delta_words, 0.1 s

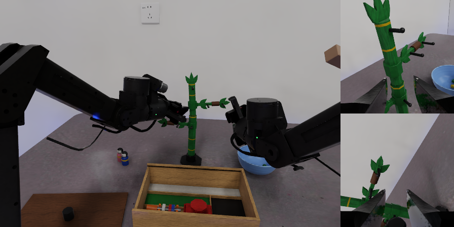R 184 273 620, -8 16 98, 41 91 -12, 26. L 36 250 667, 74 17 65, 65 9 -76, 31. Camera 478, 0 38 93, 100 0 0

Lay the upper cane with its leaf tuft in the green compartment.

R left 16 up 18 away 31 tipaway 5 ccw 3 tipleft 14 open 1 L right 8 up 19 away 17 tipaway 2 ccw 3 tipright 12 open 1
